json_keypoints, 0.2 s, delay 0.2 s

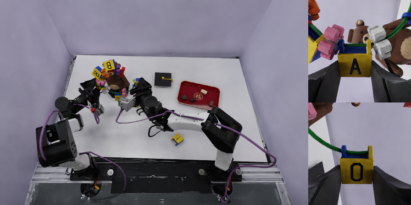R 365 74 228, 86 51 -5, 13 -13 98, 43. L 370 280 222, 67 -74 7, -11 -19 -97, 43. Camera -172 12 949, 52 0 -86, -1 -100 0
{"right": {"points": [262.0, 12.9, 234.1, 360.9, 78.2, 197.6, 369.1, 70.2, 259.2]}, "left": {"points": [289.3, 369.3, 213.4, 366.0, 274.3, 191.2, 373.0, 286.5, 252.5]}}

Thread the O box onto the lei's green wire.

{"right": {"points": [258.3, 19.9, 211.2, 357.3, 89.0, 184.6, 365.4, 73.6, 241.5]}, "left": {"points": [289.3, 369.3, 213.4, 368.6, 278.7, 212.2, 370.8, 282.6, 231.7]}}
